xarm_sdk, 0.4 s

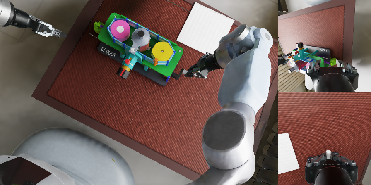R 548 -217 61, -27 38 -88, -95 3 31, 15. L 448 209 192, 27 -51 -82, 11 86 -50, 53. Camera 266 -169 1118, 13 7 -99, 45 -89 0
right.set_servo_cartesian([548.1, -216.6, 60.6, 160.8, 20.6, -98.8])
right.set_gripper_position(120)
left.set_servo_cartesian([447.6, 208.5, 191.7, -148.9, 16.6, -177.6])
left.set_gripper_position(434)

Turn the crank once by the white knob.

right.set_servo_cartesian([539.6, -214.5, 36.7, 160.8, 20.7, -99.1])
right.set_gripper_position(0)
left.set_servo_cartesian([447.8, 208.8, 191.9, -148.9, 16.5, -177.5])
left.set_gripper_position(436)
